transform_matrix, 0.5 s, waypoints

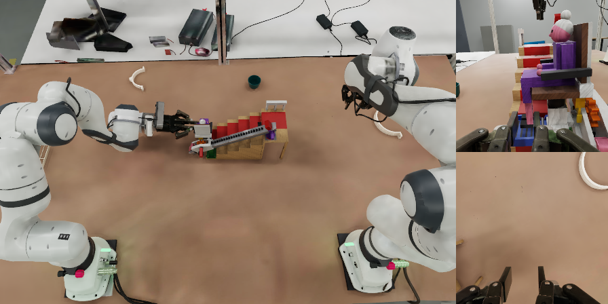R 472 -482 286, 0 0 -100, -40 -92 0, 36. L 521 125 104, 0 -98 -18, -100 0 -3, 23. Camera -157 -10 1206, 44 0 -90, -2 -100 -1
right matrix: 0.916 -0.400 0.002 0.472 -0.400 -0.916 0.000 -0.482 0.001 -0.001 -1.000 0.286; gripper: 0.036
left matrix: -0.030 -1.000 0.001 0.521 -0.180 0.004 -0.984 0.125 0.983 -0.030 -0.180 0.104; gripper: 0.023

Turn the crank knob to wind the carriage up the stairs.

right matrix: 0.917 -0.399 0.003 0.472 -0.399 -0.917 0.000 -0.482 0.003 -0.002 -1.000 0.286
left matrix: -0.028 -0.999 -0.017 0.519 -0.170 0.021 -0.985 0.157 0.985 -0.025 -0.170 0.114
